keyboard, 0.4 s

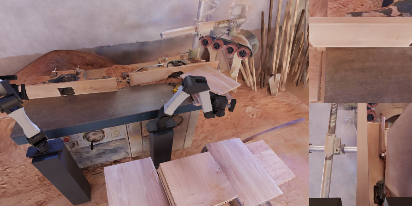R 388 780 919, 15 -1 99, 5 100 0, 11. L -893 785 855, -10 71 69, 99 0 14, 73. Camera 927, 0 69 72, 100 0 0

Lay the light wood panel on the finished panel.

R> d3 f17 w3 x11 L> x1
